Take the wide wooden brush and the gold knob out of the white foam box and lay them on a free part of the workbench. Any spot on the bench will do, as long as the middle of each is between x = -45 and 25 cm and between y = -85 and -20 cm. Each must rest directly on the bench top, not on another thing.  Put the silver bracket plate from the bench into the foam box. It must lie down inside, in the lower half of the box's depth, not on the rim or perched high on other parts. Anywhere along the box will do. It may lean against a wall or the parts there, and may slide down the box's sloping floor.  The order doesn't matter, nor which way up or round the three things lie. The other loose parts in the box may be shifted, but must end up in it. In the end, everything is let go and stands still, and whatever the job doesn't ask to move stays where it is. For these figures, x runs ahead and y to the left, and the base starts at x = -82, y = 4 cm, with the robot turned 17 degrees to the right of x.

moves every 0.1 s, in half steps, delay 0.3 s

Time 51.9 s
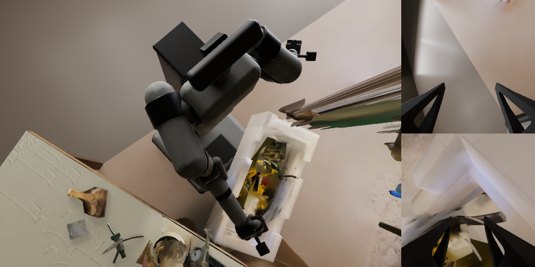C579 R566828205535593489415526454058e507737265 L621836418540577549500554416089e546744361

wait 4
Re497508506 L500504500e503504500
Re496516507 L500510500e501510499
Re495522509 L500516500e501516501
Re495526509 L501520499e503520500
Re496526510 L500520500e501520499
R497502500e497520509 L500516500e500516500
R494502500e496518507 L501510501e499514501
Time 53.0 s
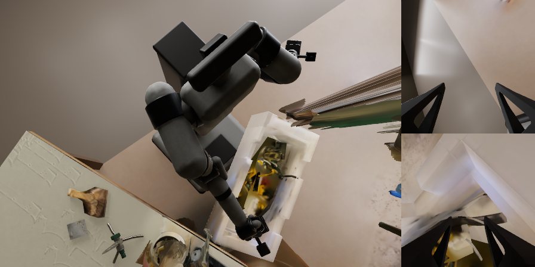C579 R567827205536593489416527454059e507739265 L621838418540577549500554416089e546745361

R494502500e496516507 L501508501e499512501
Re497512506 L500506500e499510501
Re497514506 L499508501e497510500
Re496516504 L500508500e496512499
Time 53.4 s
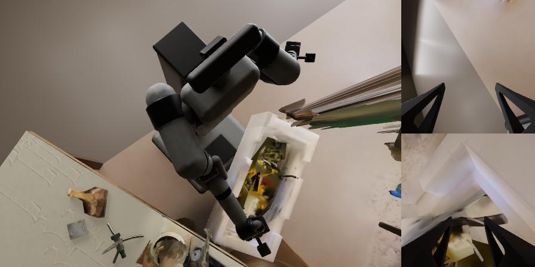C579 R567827205536593489416527454059e507741266 L622840418541577549500554416089e546747361

Re497514503 L497510500e497512500
Re497512503 L499508499e497510500
Re499514504 L499508499e496512499
Re497516506 L500508500e496512499
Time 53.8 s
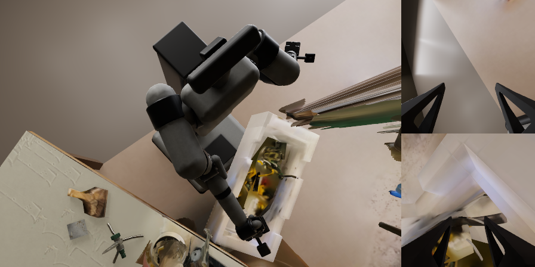C579 R567827205536593489415527454059e507743267 L621841418540577549500554416089e547748361

Re497514503 L500510497e497512500
Re499512501 L497510500e497510500
Re499512504 L494508503e497510500
Re499514504 L499508499e494512500
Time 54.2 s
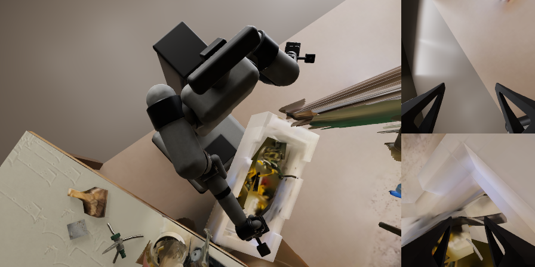C579 R567827205536593489415527454059e506744267 L622842418541577549500554416089e547749361

Re499514504 L500508497e497512500
Re500512503 L496508502e497510500
Re499514504 L494510500e496512499
Re499512504 L496512499e497512500
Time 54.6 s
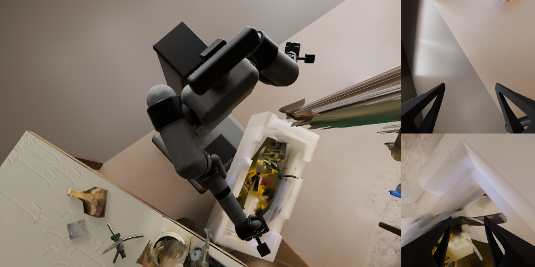C579 R567827205536593489415527454059e506745268 L622842418541577549500554416089e547750361

Re499512501 L497510500e497510500
Re497514503 L493510502e496512499
Re500510503 L494508500e497510500
Re501506501 L499506499e497506500
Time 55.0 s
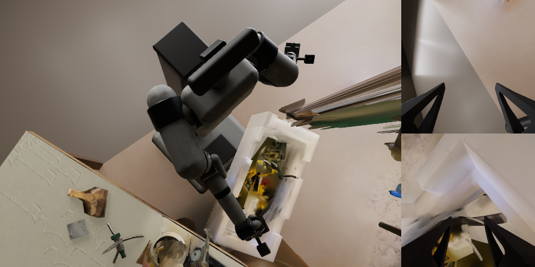C579 R567827205536593489415527454059e506746268 L622843418541577549500554416089e547751361

Re499506501 L499504499e497504500
Re499504501 L496502502e497504500
Re500504500 L494504500e497504500
L497504500
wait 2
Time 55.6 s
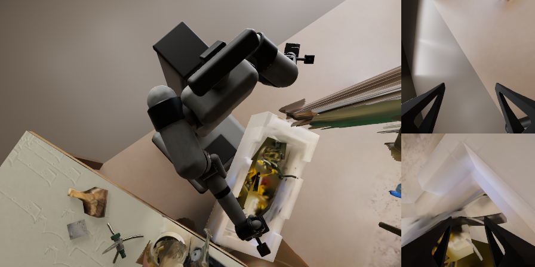C579 R567827205536593489415527454059e506747268 L622844418541577549500554416089e547751361

L497504500
hold
R500500506497498503500
R497498511493494504500
R492498523488488510500
R485504533485484513500
R480506539482482516495e480520547
R478504540481482517495e480518550
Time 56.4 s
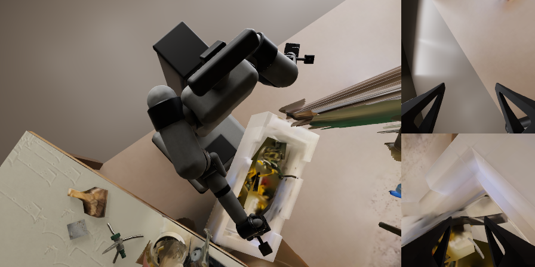C579 R568825206535592486417524450059e505748270 L622844418541577549500554416089e547751361

R488504544485482513494
R494504541485480513500
R482510522483486515500
R482514516486490512500e492508529
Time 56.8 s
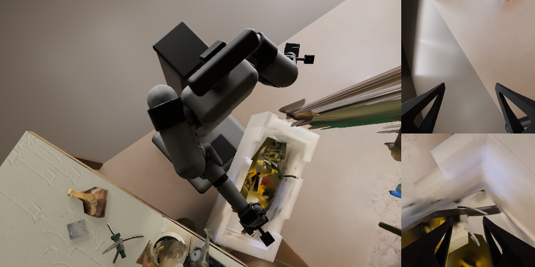C579 R565824212528593477422508438054e500751278 L622844418541577549500554416089e547751361

R491520519492492506500e502506532
R502516518e500504514 Le500502500
R506518520500496500500
R503512508
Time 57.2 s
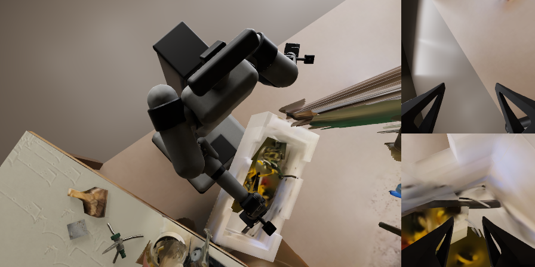C579 R562825217522593470428494430052e497753282 L622844418541577549500554416089e547751361

R500518508
R497522506496498502500
R497524509
R496518507
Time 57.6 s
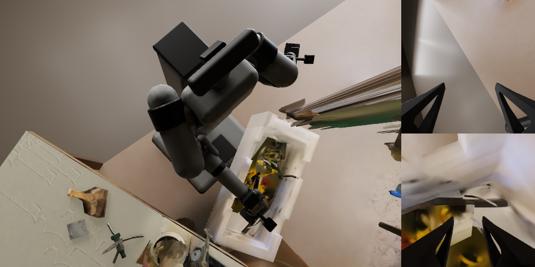C579 R564826219524592470430495429052e497753284 L622844418541577549500554416089e547751361

R496516507497498503500
R499512504e497502497 Le500502500
R496516507
R496520507499498504500
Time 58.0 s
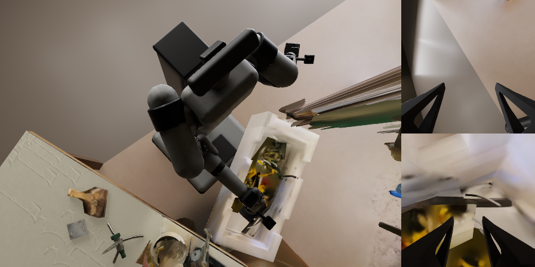C579 R564829220524592469430494429052e496753284 L622844418541577549500554416089e547751361

R499518507
R500512506
R503504500
hold
